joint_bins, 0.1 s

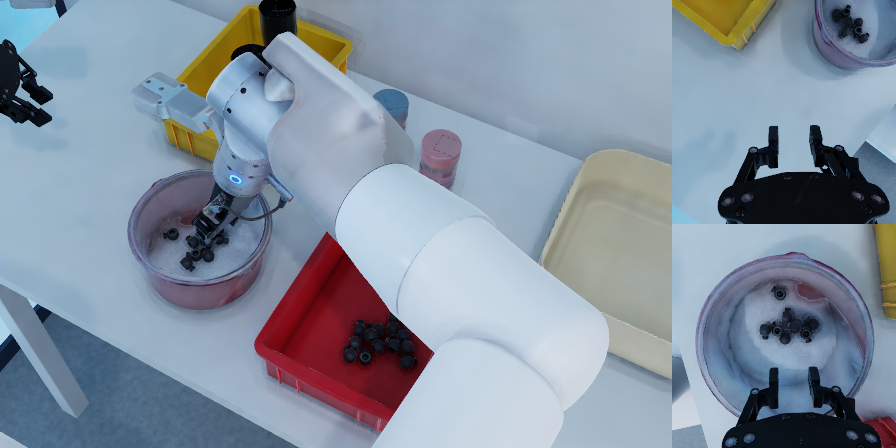R joints 91 4 -100 -70 65 56 30, 439 126 94, 4 34 -94, 99 -14 -1, 28. L joints -45 76 34 -99 -24 52 -70, 424 356 183, 30 -36 -88, -77 -64 0, 27. Camera 33 -265 853, 50 30 -81, 51 -86 0

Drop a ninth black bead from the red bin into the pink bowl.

133 142 125 120 127 128 135 100 128 128 128 128 128 128 128 101
